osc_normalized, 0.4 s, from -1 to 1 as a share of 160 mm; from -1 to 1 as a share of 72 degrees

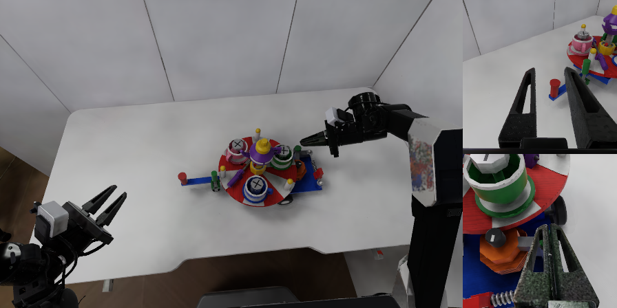R 434 -187 109, 13 89 -43, 99 -16 -2, 0. L 268 286 219, 78 -63 0, -63 -78 0, 24. Camera 73 61 688, 51 -5 -86, -9 -100 0

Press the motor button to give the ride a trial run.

[0.000, -0.002, 0.000, 0.000, 0.000, 0.000, 1.00, 0.000, 0.000, 0.000, 0.000, 0.000, 0.000, 0.51]
